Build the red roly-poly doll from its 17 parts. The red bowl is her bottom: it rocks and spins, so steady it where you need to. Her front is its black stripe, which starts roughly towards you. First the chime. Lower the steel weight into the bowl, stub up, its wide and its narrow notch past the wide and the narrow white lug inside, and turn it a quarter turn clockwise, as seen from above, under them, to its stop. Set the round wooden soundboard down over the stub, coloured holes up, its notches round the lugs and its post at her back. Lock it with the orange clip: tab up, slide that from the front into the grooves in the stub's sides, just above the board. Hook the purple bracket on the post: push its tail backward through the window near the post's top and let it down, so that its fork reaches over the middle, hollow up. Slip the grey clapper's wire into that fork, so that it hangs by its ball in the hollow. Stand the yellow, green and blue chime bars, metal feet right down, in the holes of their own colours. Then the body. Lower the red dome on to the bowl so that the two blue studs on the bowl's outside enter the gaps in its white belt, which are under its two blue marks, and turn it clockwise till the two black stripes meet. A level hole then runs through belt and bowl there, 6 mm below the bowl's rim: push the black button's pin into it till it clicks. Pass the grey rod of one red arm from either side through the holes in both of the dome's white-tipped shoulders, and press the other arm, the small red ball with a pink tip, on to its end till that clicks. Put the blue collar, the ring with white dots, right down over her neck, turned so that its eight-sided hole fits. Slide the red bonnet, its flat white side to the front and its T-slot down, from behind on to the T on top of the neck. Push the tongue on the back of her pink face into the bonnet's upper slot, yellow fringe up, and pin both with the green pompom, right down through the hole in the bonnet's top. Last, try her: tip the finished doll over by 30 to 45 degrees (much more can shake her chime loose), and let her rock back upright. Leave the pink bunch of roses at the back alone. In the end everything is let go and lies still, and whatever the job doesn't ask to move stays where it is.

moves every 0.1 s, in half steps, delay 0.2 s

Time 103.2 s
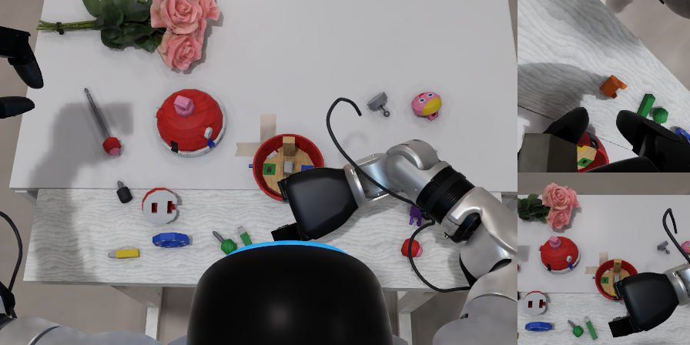C569 R501699307474596506425484436026e554657289 L431632327561580496538475589012e420635270

R500514484516460495505
R499516486516460495505e487474523
R499520486517460494505e485474523
R499524486517460494505
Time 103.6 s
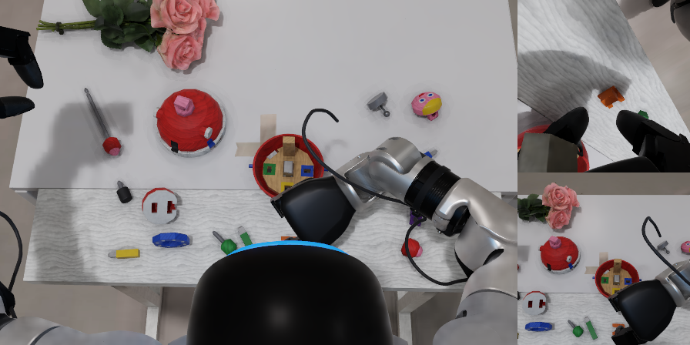C569 R501700305475596509441492420026e552654291 L431632327561580496538475589012e420635270

R498526487512464495505
R500526496512470495505
R501522503512474495505
R504514505509484496505e485480515
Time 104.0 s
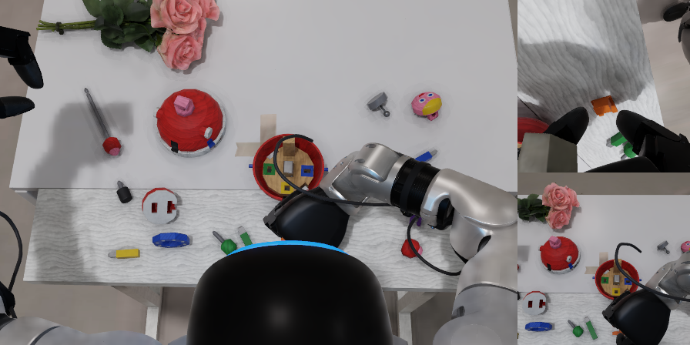C569 R500704303474596512461501408026e549651294 L431632327561580496538475589012e420635270

R504514505509486496505e485480515
R503516499506486497505
R502520501506484497505
R501512503504490497505
